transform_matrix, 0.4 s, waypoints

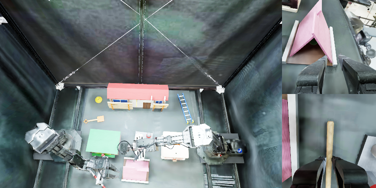R -18 -16 22, 5 -4 -100, 100 6 5, 8. L -167 117 77, -20 -91 -36, -96 10 28, 20. Camera -216 4 1238, 43 -1 -90, 2 -100 2
right matrix: -0.061 0.997 0.052 -0.018 0.997 0.063 -0.039 -0.016 -0.042 0.049 -0.998 0.022; gripper: 0.008
left matrix: 0.214 -0.956 -0.201 -0.167 -0.400 0.102 -0.911 0.117 0.891 0.275 -0.361 0.077; gripper: 0.020

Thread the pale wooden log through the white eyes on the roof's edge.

right matrix: 0.212 0.963 -0.165 0.004 0.972 -0.190 0.137 -0.004 0.100 -0.190 -0.977 0.129; gripper: 0.001
left matrix: -0.231 -0.964 -0.135 -0.137 -0.296 0.201 -0.934 0.116 0.927 -0.176 -0.331 0.141; gripper: 0.022
